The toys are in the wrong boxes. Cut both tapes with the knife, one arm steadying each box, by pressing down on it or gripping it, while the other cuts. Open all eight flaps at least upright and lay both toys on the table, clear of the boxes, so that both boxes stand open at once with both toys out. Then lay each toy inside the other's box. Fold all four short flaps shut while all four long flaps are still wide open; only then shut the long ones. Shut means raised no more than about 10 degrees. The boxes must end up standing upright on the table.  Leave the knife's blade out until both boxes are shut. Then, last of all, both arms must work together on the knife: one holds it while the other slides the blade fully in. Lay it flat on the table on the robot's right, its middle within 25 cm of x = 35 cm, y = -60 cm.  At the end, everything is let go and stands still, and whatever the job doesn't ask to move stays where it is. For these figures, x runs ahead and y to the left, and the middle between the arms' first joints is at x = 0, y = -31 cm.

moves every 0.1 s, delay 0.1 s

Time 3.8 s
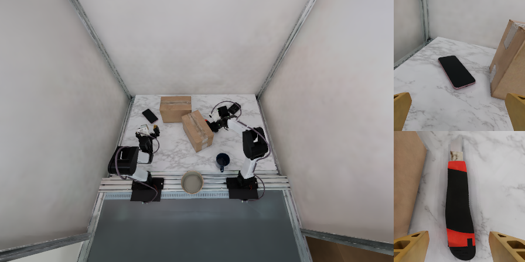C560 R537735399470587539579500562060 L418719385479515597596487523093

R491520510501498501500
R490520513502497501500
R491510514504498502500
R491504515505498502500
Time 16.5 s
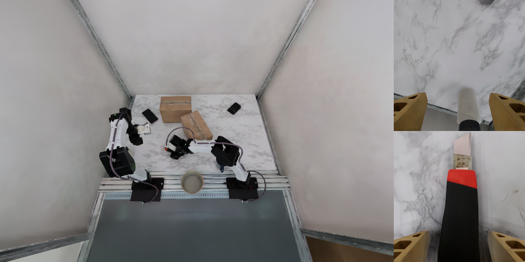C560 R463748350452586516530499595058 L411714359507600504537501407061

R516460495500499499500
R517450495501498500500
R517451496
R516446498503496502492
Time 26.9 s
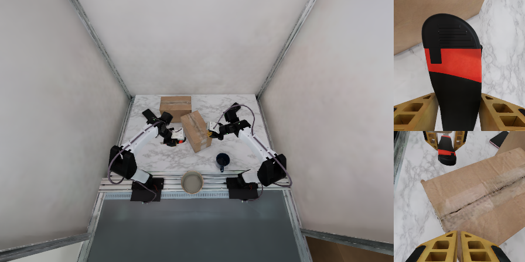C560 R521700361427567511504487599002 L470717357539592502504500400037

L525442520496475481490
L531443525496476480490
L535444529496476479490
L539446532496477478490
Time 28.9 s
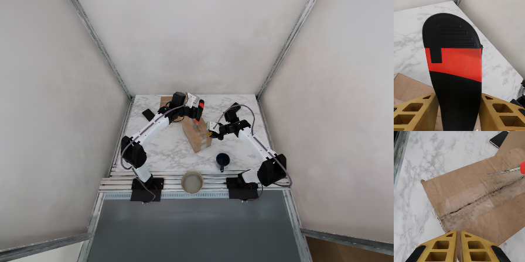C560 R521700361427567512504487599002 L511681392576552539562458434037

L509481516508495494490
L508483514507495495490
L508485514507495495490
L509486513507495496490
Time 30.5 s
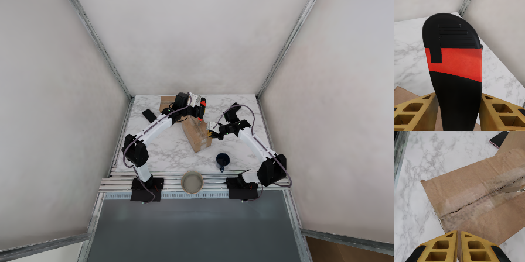C560 R521700361427567512504487599001 L514681396575547546565458437037

L500494501
L500498499
hold
hold
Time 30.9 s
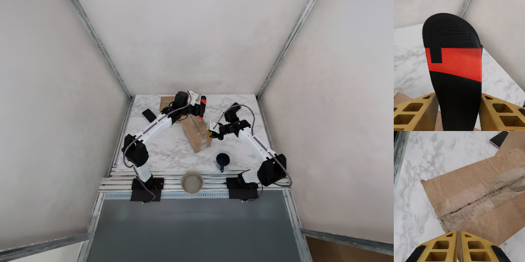C560 R521700361427567512504487599001 L514678397576545547564458436037

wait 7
R497508502 L497506499
R495514503 L495509498
R494516503 L494510498500500500490
R495515503 L493513498
R495510503 L494513497
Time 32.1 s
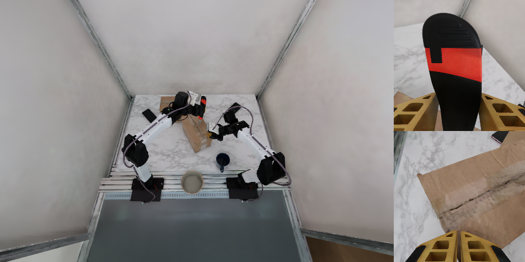C560 R521704361427568511504489599001 L514680397576546547565458436037

R495509503 L495508497
R495506502501501501500 L495502498
R496507501 L495501498503501498490
R497510500 L495501498503501498490
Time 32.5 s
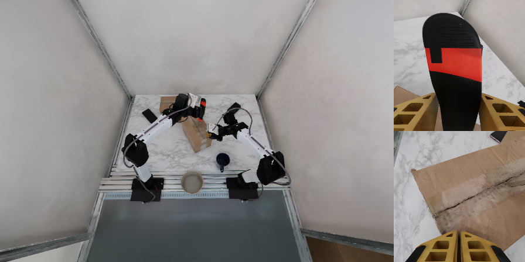C560 R521706362427567513505486599001 L514683396575547546565458437037

R497513498 L495501498503501498490
R498515497497501498500 L495500498503501498490
R500515496497501497500 L495498498503501498490
R501515496496501497500 L495498498
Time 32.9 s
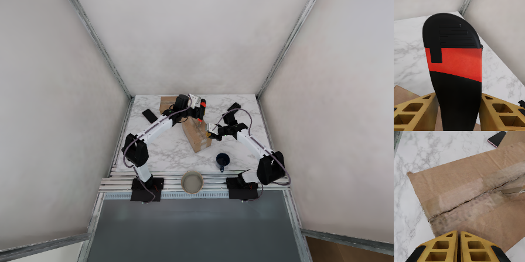C560 R520706363425565514505484599001 L514685396575547546565458437037

R501515495496501496500 L495497497
R501515495495501496500 L494498497
R501515495495501496500 L494498497
R501515495495501496500 L495496498
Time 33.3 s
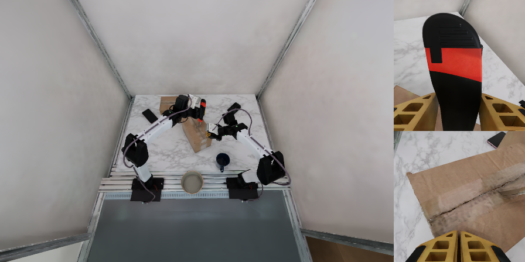C560 R519706363425564514505484599001 L514685396576546546565458436037

R501515495495501496500 L496496498
R501515494495501496500 L497497499
R501514494495501496500 L499496499
R502514494495501496500 L500496499
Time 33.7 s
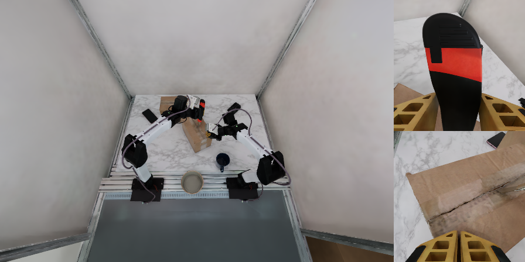C560 R519706363425564514505484599001 L513685396576545546564458436037

R502514494495501496500 L500497500
R502514494495501496500
R502514494495501496500
R502514494495501496500
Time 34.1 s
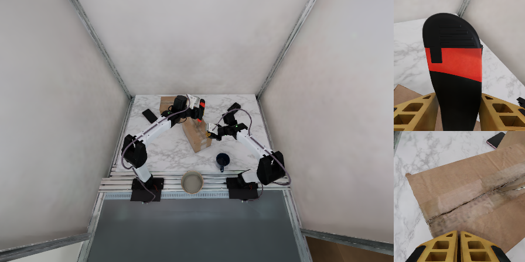C560 R519706364424564514505484599001 L513684396577545546564458435037

R502516494495501496500
R502516494495501496500 L499500502
R502517494495501496500 L499501502
R503517494495501496500 L499503501
R503516493495501495500 L500505500
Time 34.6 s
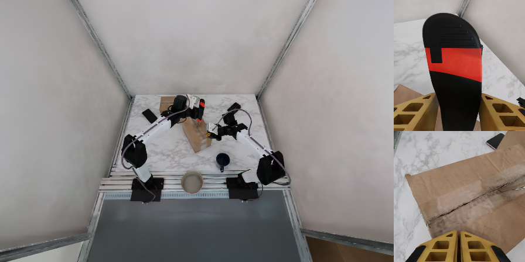C560 R519706364424563515505483598001 L512684396576545547564458435037

R503516493495501495500 L500506499
R504517493495501495500 L499508499
R504517493494501495500 L499507499
R504517493494501495500 L498506499
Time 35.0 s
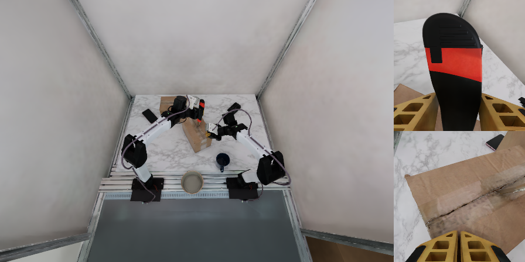C560 R519706364424563515505483598001 L512685396577544547564458435037

R504517493494501495500 L497508499
R504516493494501495500 L498508499
R504516493494501495500 L498509499
R504516493494501495500 L499509499
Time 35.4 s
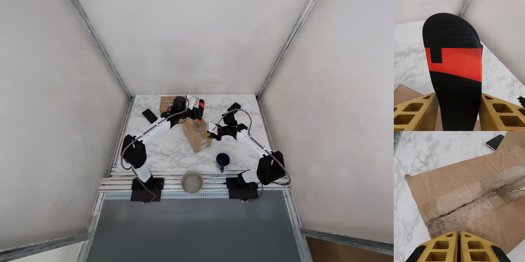C560 R519706364424563515505483598001 L512685396577543547563458434037

R504516493495501495500 L499509499
R504516493495501495500 L499509499498499502490
R504516493495501495500 L499509500498499502490
R504517493494501494500 L499508500498499502490
R504517493494501494500 L499508500
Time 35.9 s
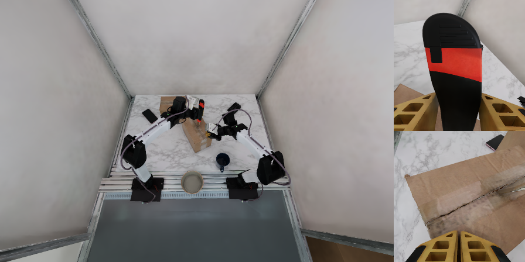C560 R519706364423563515505483598001 L512685396577543547563458434037

R504516493494501495500 L499508500
R504516494495501495500 L499507500
R504516494495501495500 L499506500
R504516493495501495500 L499505500
R504516493494501495500 L500505500
R504516493494501495500 L500505500
R504517493494501494500 L500504500
R504516493495501495500 L500504500
R504516493495501495500 L500504500
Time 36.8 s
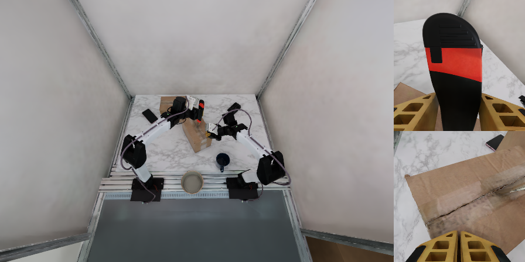C560 R519706364423563515505483598001 L512686395577543547563458435037

R504516494495501495500 L500503500
R504516493494501494500 L500503500
R504517493494501494500 L500503500
R504516493494501495500 L500503500
R504516494495501495500 L500503500
R504516493495501495500 L500502500
R504516493495501495500 L500502500
R504516493494501495500 L500502500
R504516493494501494500 L500502500
R504516493494501494500 L500502500
R504516493495501495500 L497503503
R504516494495501495500 L495503506
R504516494495501495500 L494504508
R504516493494501494500 L492504510
R504516493494501494500 L490505513
R504516493495501495500 L488506516
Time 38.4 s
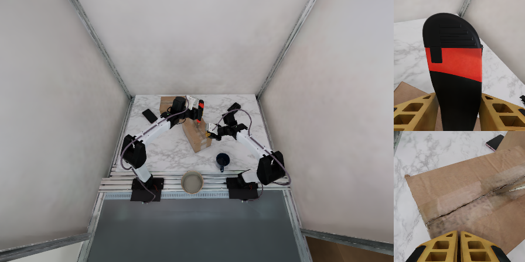C560 R519706364423563515505483598001 L511686396577544547564458435037

R504516494495501495500 L487507518
R504516494495501495500 L488501518
R504516493494501494500 L492487515503502498490
R504516493494501494500 L496476514505503496490
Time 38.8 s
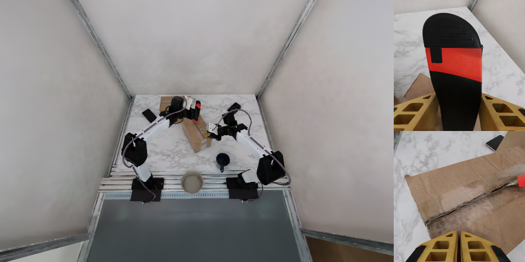C560 R518706364423562515505482598001 L506693400573549547567458439037

R504516493494501494500 L496470514506503496490
R504516493494501494500 L494469514506503496490
R504516493494501495500 L490468516505503496490
R504516493494501495500 L487468517504503496490
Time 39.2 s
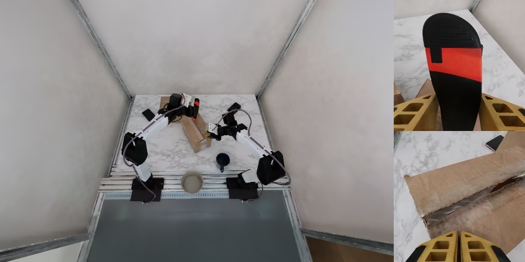C560 R518706364423562515505482598001 L504689402573549547567459439037

R504516493494501495500 L484468519503504496490
R504516493494501495500 L483468518503504496490
R504516493494501495500 L483467514504505496490
R504516493494501495500 L484465509504505496490
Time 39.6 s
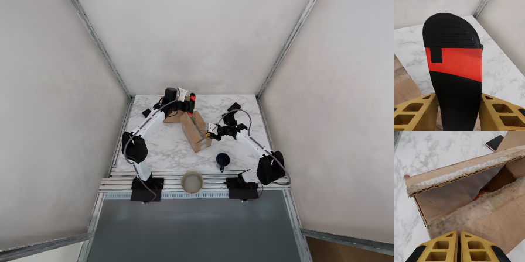C560 R518706364423562515505482598001 L497683408572549549569459440037

R505516493494501495500 L484466500504506496490
R505516493494501495500 L483467493504506495490
R504516493494501495500 L480473487504506495490
R505516493494501494500 L477473483505506495490
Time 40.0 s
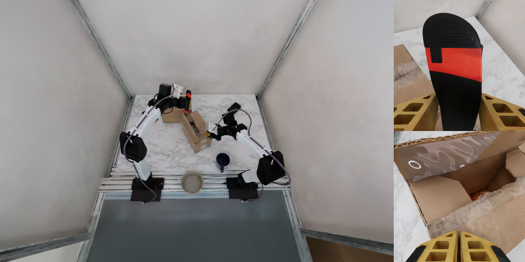C560 R518706364423562515505482598001 L490680410572551548569458441037

R505516493494501494500 L475475479506505495490
R505516493494501495500 L474479477507505495490
R506506492493501494500 L484481481506505495490
R506496491493501494500 L494481487506506495490
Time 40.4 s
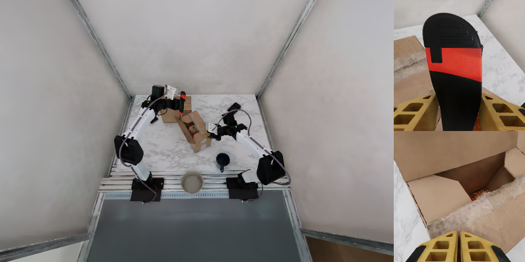C560 R518706364423562515505482598001 L481680406572551548569458441037

R506496491493501494500 L502479492507506495490
R506485492494501495500 L507472493506506495490
R504474494496501497500 L510466495506505495490
R502474495 L511463496506505495490
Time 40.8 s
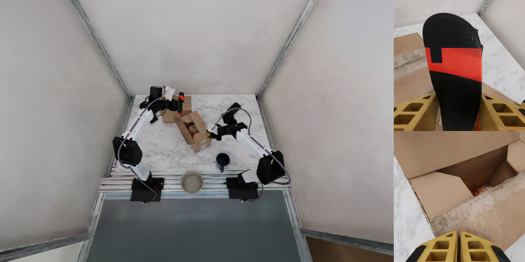C560 R520706363427567513505486599001 L480680405572551547569458441037

R499476497 L511460499507505495490
R497478499502499503500 L511464500507505495490
R495478500503498504500 L512470500505505495490
R494476502504498505500 L514476500504505495490
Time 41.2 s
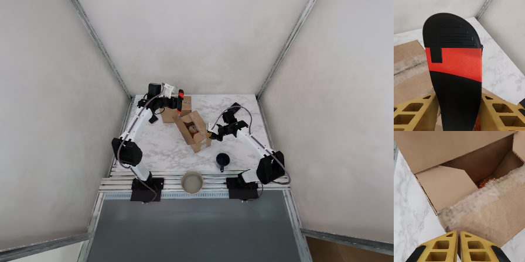C560 R522706361431571511506491599001 L480673405572549549569459440037

R493476502504498505500 L514480500504505495490
R493478502504498505500 L513482500504505495490
R495485500503498505500 L511482500504504495490
R496490497501498504500 L510482501504504495490
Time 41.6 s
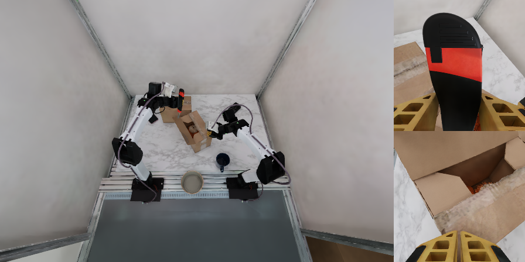C560 R521702363430570513506488599001 L481672405572550548568459440037

R497493497501498503500 L510481501505504495490
R498493498 L510481501505504495490
R499494499 L510483500504504495490
R500495499 L508487500504503496490
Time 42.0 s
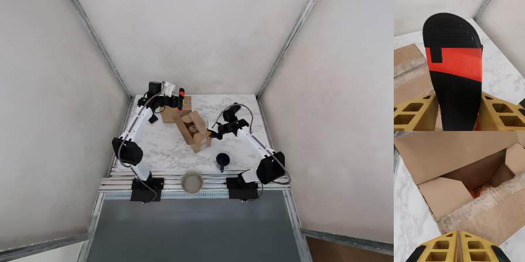C560 R520701362428568511505489599001 L481671405573549548567459438037

R500497499 L506491501503502497490
R500498500 L503494502502501498490
L501497502
L500498502
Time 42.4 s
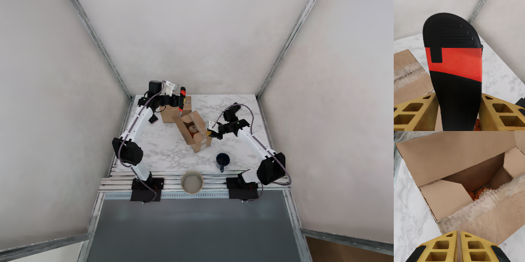C560 R520700362427568512505488599001 L483668405576545547564458436037

hold
hold
hold
hold
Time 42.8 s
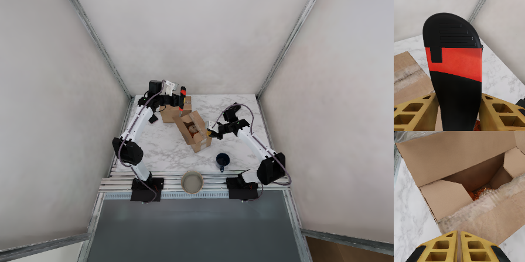C560 R520700362427568512505488599001 L484668405576545547564458435037

R495498514498503502500 L494502508500494501490
R489495528496506503500 L489503516499488501490
R484494540493509505500 L484504522499483502490
R482500545490511506500 L480507527499479503490
R482503547489511507500 L477509529499478503490
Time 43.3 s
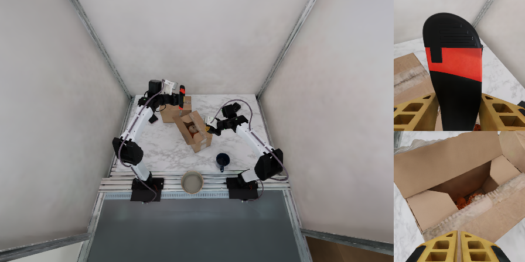C560 R517697369426566513509490599001 L482667408573544552568458440037

R482502549489512507500 L476509530499477503490
R487502538492510506500 L480509524499481503490
R488503538493510506500 L479509524499481503490
R487504541493510507500 L477508524499480503490
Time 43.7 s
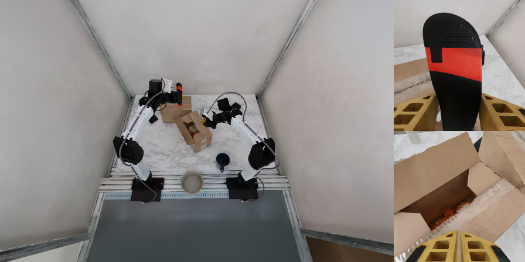C560 R511696380424564514518499598001 L478669414563546562577458452037

R484503551492511508500 L475507527500478503490
R488506541494509506500 L479505522501482503490
R488507540493509506500 L478502523502481502490
R488505542493510507500 L477501524502479502490
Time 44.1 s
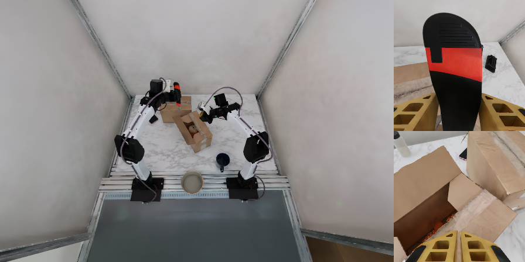C560 R506696390422561516524506597001 L474672419553548569584458465037

R484504551493511508500 L475501526502477502490
R489508541494509506500 L479500522502481502490
R490510541493510506500 L479500521503481502490
R489509543493510507500 L479499521503480502490
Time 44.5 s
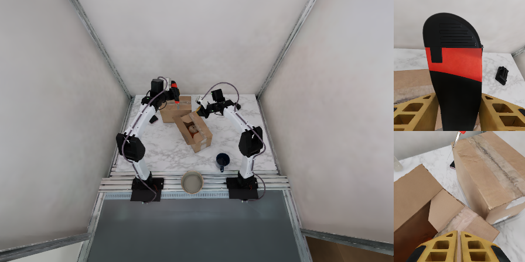C560 R501695401420557519531512594001 L470673425542549577588458478037

R486508552493511508500 L477499524503478502490
R490510542494509507500 L481499519503482502490
R491513542493510507500 L479500519503481502490
R490512544493511508500 L478500519503479502490
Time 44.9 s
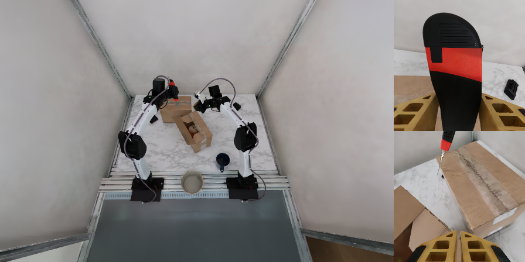C560 R497694411418554522537519591001 L466675430530549582591459491037

R486510553493513509500 L476500522504477501490
R491513543494510507500 L480500518503481502490
R492516541496509506500 L478500516503481502490
R493516539498509505500 L478499515503481502490
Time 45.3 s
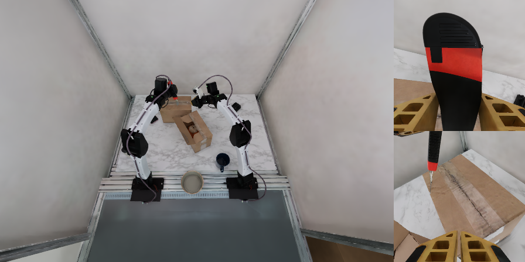C560 R492694422417549526542526587001 L462676435518548586591459504037

R492515541501508505500 L479498515504481502490
R494517540501508504500 L480499513503482502490
R497518537501508503500 L482499511503484502490
R500518530501507502500 L484498508503487502490
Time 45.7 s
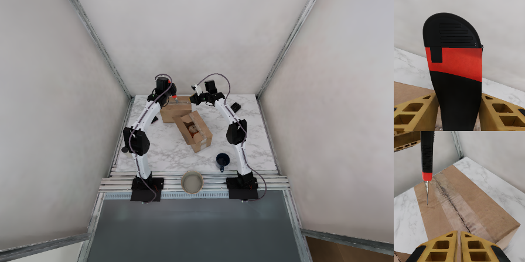C560 R489694430415544529544528585001 L459677439508547588590459514037

R503518523500506501500 L485499508503488501490
R505517520500506500500 L487500509503488501490
R505516519501506500500 L488500511503488501490
R505517519501506499500 L488501511502488501490
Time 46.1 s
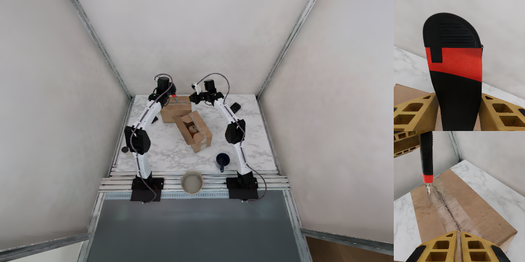C560 R488694432415543530545529585001 L457678442502547588589458520037

R505519519500506499500 L488501510502488501490
R504519516500505499500 L487501508502488501490
R502514510500503499500 L488501506501490502490
R502503506 L489501503501491502490
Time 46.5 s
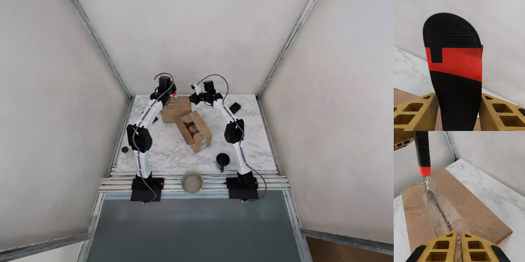C560 R488698435416544533548529583001 L457679445498546589587456524037

R502497503 L490500501501493503490
R502497501 L490500500501493503490
R502498500 L490500500500494503490
R502498500 L491500500500494503490
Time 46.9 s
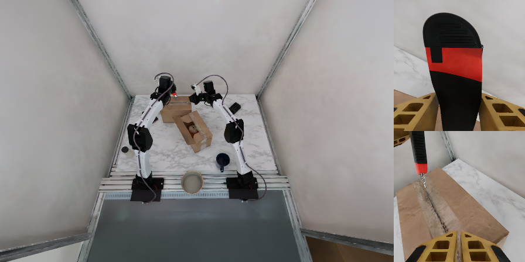C560 R488699436417544534548528583001 L456679445496545589586456526037

R502499500 L492500500500495503490
R502499500 L494501499500496502490
L496502499500497502490
R500498499 L498502499
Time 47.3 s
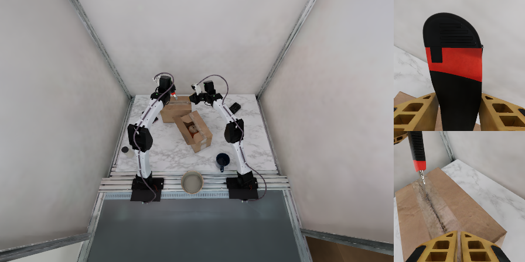C560 R489699436417544534549528583001 L454678445491544589586457529037

R499499498 L500503500
R499499498 L500503500
R499499498 L500503500
R499499498 L501503500
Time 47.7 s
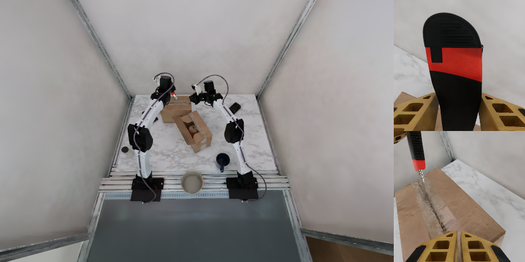C560 R489699436417544534549528583001 L454678445490544589585458531037

R499499498 L501503500
R499499498 L500503500
L500503500
L501503500
L501503500
R500507502500499500500 L502507500499500499490
R500513505500498500500 L504510501499498499490
R500515506 L504512501
R500520506 L504512500
R501523505499497500500 L502510499
R501522505 L499507499
